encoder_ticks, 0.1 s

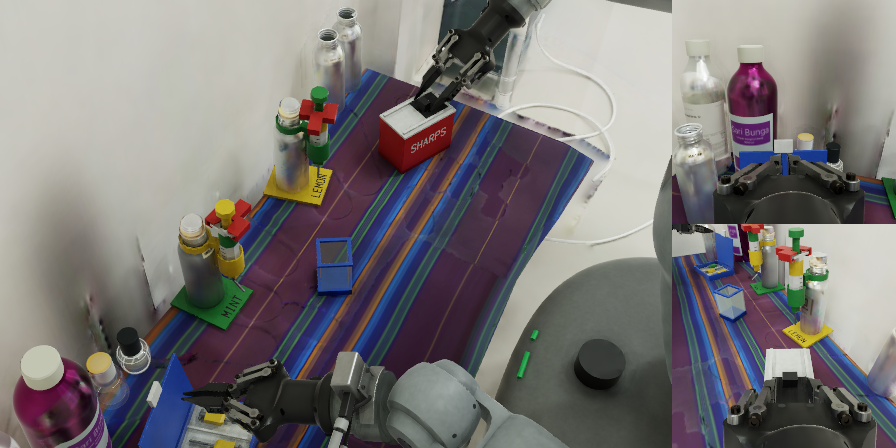R joints -53 34 21 81 23 -7 -66, 483 -300 103, 36 73 -57, 90 -44 1, 33. L joints 78 -69 -25 -115 -27 19 -30, 515 323 138, 92 25 -31, 26 -97 0, 5. Camera 141 676 1068, 29 -55 -78, -89 -46 0
1445,2433,2284,2975,2313,1965,1301,33,2934,1266,1763,741,1742,2263,1705,5

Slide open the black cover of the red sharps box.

1455,2440,2273,2971,2309,1958,1302,0,2934,1266,1763,741,1742,2263,1705,5
